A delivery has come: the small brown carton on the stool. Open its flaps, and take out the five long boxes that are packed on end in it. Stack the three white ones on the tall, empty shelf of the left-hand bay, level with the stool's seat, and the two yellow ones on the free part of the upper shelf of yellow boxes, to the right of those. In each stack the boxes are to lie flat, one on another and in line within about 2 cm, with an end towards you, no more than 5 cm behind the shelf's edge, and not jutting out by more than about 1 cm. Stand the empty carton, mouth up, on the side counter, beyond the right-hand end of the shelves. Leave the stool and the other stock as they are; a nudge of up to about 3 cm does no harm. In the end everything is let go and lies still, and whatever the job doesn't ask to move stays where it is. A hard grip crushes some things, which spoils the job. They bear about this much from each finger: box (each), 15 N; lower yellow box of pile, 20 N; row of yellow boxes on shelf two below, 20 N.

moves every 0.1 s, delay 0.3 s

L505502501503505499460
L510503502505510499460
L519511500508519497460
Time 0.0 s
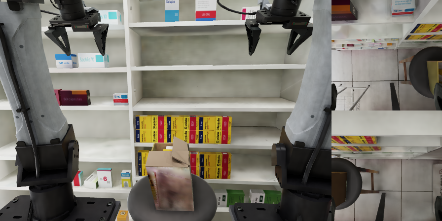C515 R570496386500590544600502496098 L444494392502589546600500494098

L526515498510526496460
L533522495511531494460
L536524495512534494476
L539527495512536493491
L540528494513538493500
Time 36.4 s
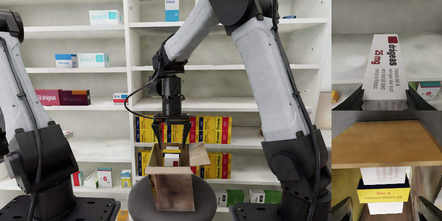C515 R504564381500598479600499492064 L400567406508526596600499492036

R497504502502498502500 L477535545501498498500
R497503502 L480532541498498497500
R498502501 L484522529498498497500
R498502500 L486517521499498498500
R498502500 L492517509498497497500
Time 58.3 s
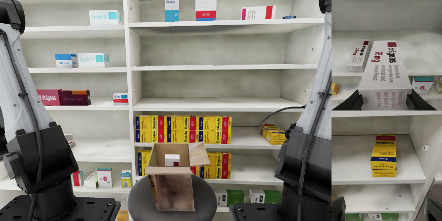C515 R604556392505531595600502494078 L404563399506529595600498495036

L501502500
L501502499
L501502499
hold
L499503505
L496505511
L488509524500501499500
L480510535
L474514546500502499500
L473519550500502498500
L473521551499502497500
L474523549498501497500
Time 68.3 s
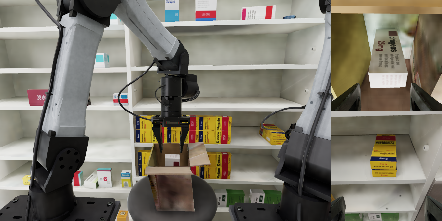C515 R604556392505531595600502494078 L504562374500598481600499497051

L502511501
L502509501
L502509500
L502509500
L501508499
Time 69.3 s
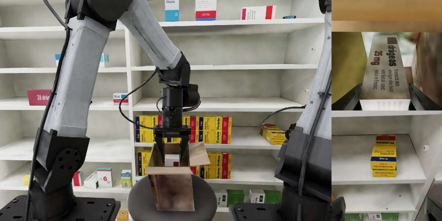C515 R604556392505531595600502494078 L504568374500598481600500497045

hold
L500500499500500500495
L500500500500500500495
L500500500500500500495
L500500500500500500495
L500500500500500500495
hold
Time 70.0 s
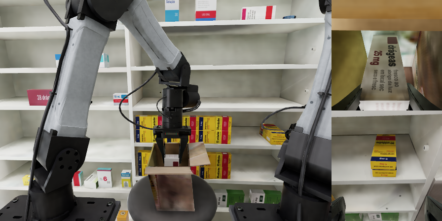C515 R604556392505531595600502494078 L504569373499598481600500497040

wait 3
L499486500
L499473499
L496455496499500501500
L495439495499500501500
L494427494499500501500
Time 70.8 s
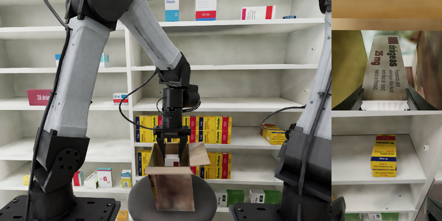C515 R604556392505531595600502494078 L504568373499598480600501497037

L492423492498500502500
L492427492497500503500
L493432492498500502500
L494449494499500501500
L496465496501500500500
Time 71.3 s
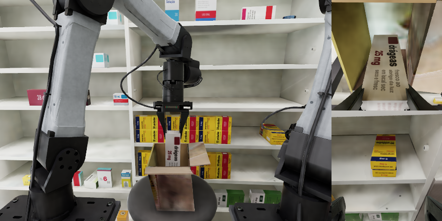C515 R604556392505531595600502494078 L505548374499598481600500497037

L495479495
L496484497
L497486498
L498486499
L499487499
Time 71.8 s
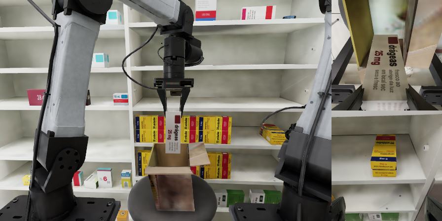C515 R604556392505531595600502494078 L505536374498598479600501497037

L499487499502500498500
L499488500502500498500
L499491499
L499496500
hold
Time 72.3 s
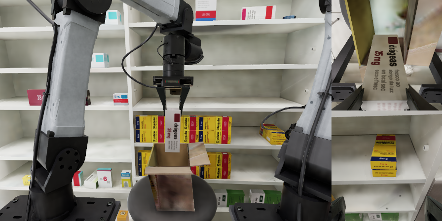C515 R604556392505531595600502494078 L505534374498598480600501497037

hold
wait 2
R494503497497502501495 L496496504504500501500
R488506495494503502495 L491491507508501503500
R471506488489505504494 L483481514517501501500
R456504483486506505494 L476473520525502500500
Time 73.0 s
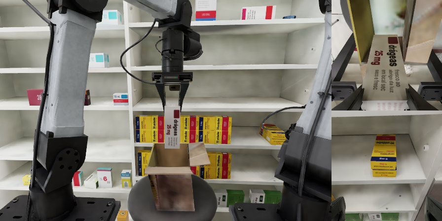C515 R604556392505531595600502494078 L505532374499598481600500497037

R447502478484507505494 L458477527532505498500
R446507474482508505494 L442488533535506499500
R452510472481511505494 L429501538536506500500
R458514470479513504494 L429504542537508500500
R462506473482514502494 L433508543538510499500
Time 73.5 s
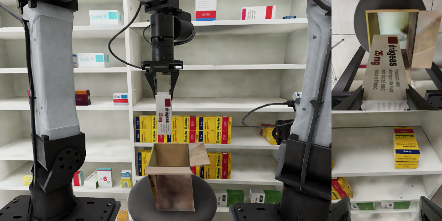C515 R588554389506539592600501493067 L496524376502600503600498495037

R465500476485516500494 L437508545540511498500
R466495479488516500494 L439511546542512499500
R470488484492517500494 L442511547543513499500
R470492485492517500494 L443513546544514502500
R468493487493517499494 L442512545546514504500
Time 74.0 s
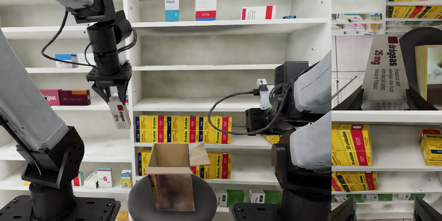C515 R564546384506545589600497494056 L463529383503591541600498496037

R458493488494515499494 L443514541544513506500
R450491490495514499494 L444513538542512507500
R443489491496513499494 L449507534539511509500
R440488493496512500494 L452503530537510510500
R439490493496510499494 L456497527536509511500
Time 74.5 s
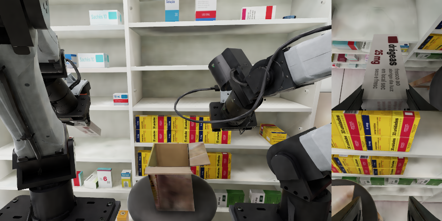C515 R538545379505559581600495497045 L435546389503571571600496499037

R438493492495509498494 L456492525536508513500
R434494493495507499494 L456494523533507512500
R431496494495505500500 L455496521531506511500
R450510497497504501500 L464495518525505509500
R469524500499503501500 L473493515519504508500
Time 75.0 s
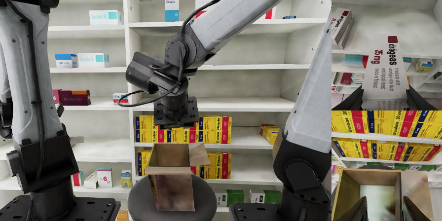C515 R505544376508568573600492497034 L416562394505551586600492499037

R498530498499503497500 L487486510514504508500
R510525498499502495500 L496486506510504506500
R513513498500501496500 L499488503508503505500
R510505499501501497500 L500491502506503503500
R506501500 L500493501505502503500
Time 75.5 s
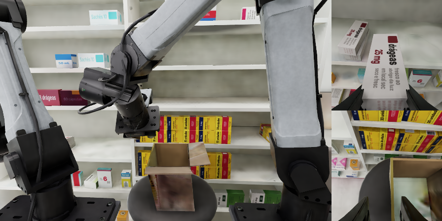C515 R486551376509572569600492495032 L404566398505535593600494497037

R505499500 L500495501504502503500
R506500500 L500496500504502502500
R507500500501501497500 L500497500503501502500
R507500501501501497500 L500497500
R506499501 L501498501
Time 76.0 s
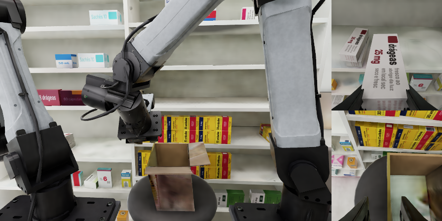C515 R488554375510572569600491495032 L404565398506532595600496495037

R505499500 L501500500
R504499500 L502501499
R503499501 L502502499
R502499501 L502502499
L501502500
